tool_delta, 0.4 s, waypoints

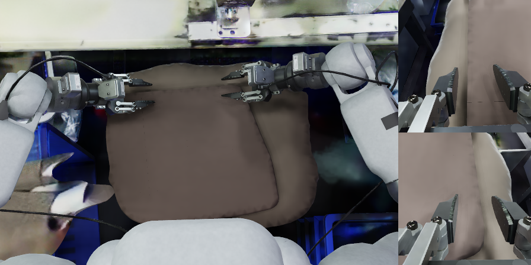R 63 1137 343, -80 60 4, -2 -10 99, 39. L -118 1137 327, 78 60 18, 15 9 -98, 38. Camera 1065, 0 98 20, 100 0 0

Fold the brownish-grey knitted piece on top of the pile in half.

R499501510507499496499 L498500509495499503499
